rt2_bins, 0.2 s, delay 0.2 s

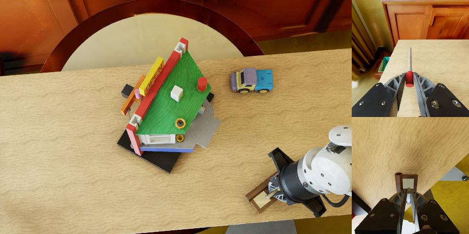R 211 -199 115, -3 28 -96, -87 -49 -11, 6. L 252 397 105, 86 -3 -51, -4 -100 0, 16. Camera 110 14 1064, 29 -4 -96, -12 -99 0

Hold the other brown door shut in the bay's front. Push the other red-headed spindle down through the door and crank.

0 129 128 128 128 128 128 255 128 128 128 128 128 128 255
